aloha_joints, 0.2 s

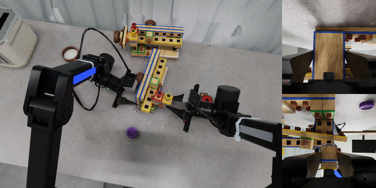R joints 1 112 44 20 -67 -48, 351 -88 148, 24 93 -28, -97 25 0, 31. L joints -10 144 99 -49 59 97, 398 33 63, -21 -83 -51, 97 -24 -1, 63. Camera 134 1 757, 37 3 -93, 8 -100 0
[-0.174, 2.513, 1.727, -0.858, 1.022, 1.700, 0.68, 0.025, 1.948, 0.760, 0.357, -1.171, -0.835, 0.34]

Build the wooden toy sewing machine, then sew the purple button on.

[-0.176, 2.515, 1.723, -0.851, 0.996, 1.692, 0.24, 0.028, 1.960, 0.761, 0.383, -1.184, -0.819, 0.00]
